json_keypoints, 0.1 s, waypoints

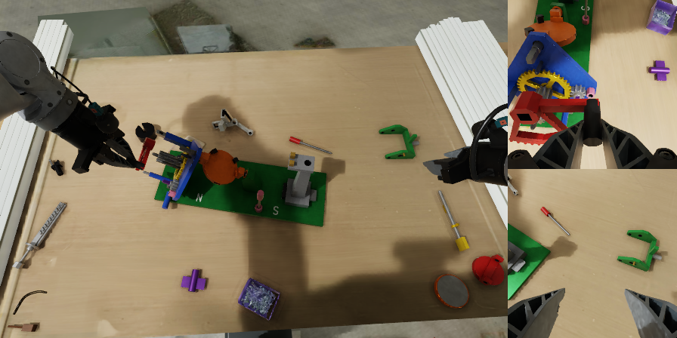R 371 -360 235, 54 19 -82, 34 -94 0, 50. L 408 251 212, -12 -43 -89, -99 15 7, 14. Camera 101 15 757, 46 -2 -89, -5 -100 0
{"right": {"points": [305.9, -382.8, 333.0, 359.0, -327.1, 234.5, 382.5, -392.8, 234.8]}, "left": {"points": [422.8, 302.8, 319.3, 391.4, 253.6, 213.1, 424.6, 248.7, 210.9]}}

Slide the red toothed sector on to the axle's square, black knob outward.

{"right": {"points": [305.9, -383.1, 333.0, 358.5, -327.1, 234.4, 382.7, -392.7, 234.8]}, "left": {"points": [441.8, 298.8, 304.8, 416.1, 241.5, 202.1, 435.7, 237.6, 201.3]}}
